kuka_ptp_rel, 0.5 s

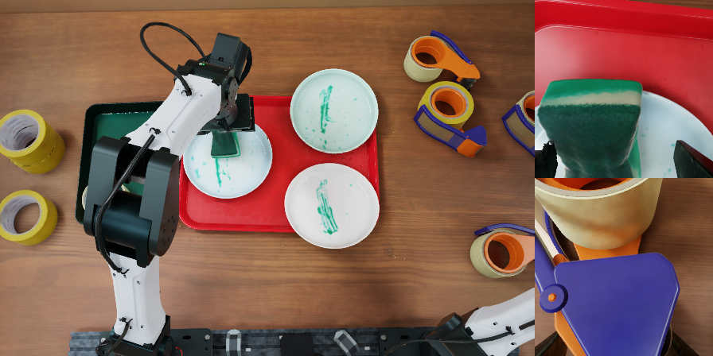R joints -51 122 70 -13 -36 -48, 354 -536 25, 67 10 -73, 10 -99 -4, 57. L joints -18 122 91 -48 -3 -19, 433 130 60, 20 -1 -98, 5 -100 2, 69. Camera 27 36 890, 33 1 -94, 0 -100 -2

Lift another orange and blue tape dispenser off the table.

R: PTP_REL {A1 0.01, A2 0.05, A3 0.06, A4 0.20, A5 -0.13, A6 0.02}
R: GRIP(57.5)
L: PTP_REL {A1 -0.07, A2 0.00, A3 -0.25, A4 0.50, A5 -0.01, A6 -0.04}
L: GRIP(70.0)
